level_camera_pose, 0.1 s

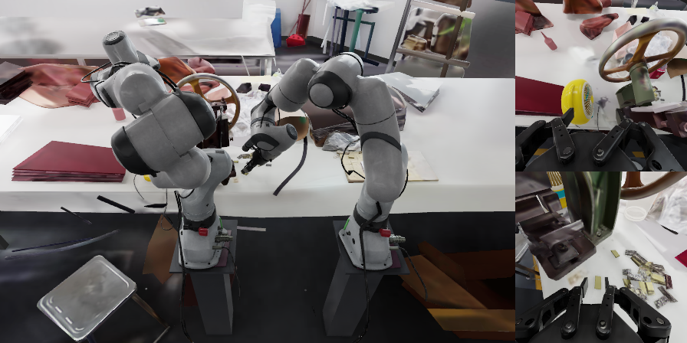R -51 929 1081, -54 79 30, 49 0 87, 39. L -409 599 1072, 3 89 45, 100 -4 1, 88. Camera 966, 0 66 75, 100 0 0
R487732520446579530549500587039 L398650518503589545600496501088

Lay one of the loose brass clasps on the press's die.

R487737521447579530549500587039
